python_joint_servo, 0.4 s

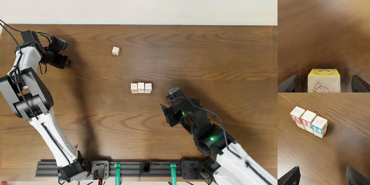R joints 34 56 27 -12 3 3, 254 -91 138, 66 38 -65, 50 -87 0, 54. L joints 23 141 112 -42 21 46, 522 415 19, 42 -20 -89, -43 -90 0, 60. Camera 68 33 790, 34 -1 -94, 0 -100 1
right.servo_j([0.596, 0.973, 0.470, -0.206, 0.047, 0.046])
right.gripper.move(0.054)
left.servo_j([0.397, 2.463, 1.949, -0.735, 0.365, 0.811])
left.gripper.move(0.060)

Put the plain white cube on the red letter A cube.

left.servo_j([0.398, 2.462, 1.948, -0.732, 0.360, 0.806])
left.gripper.move(0.020)
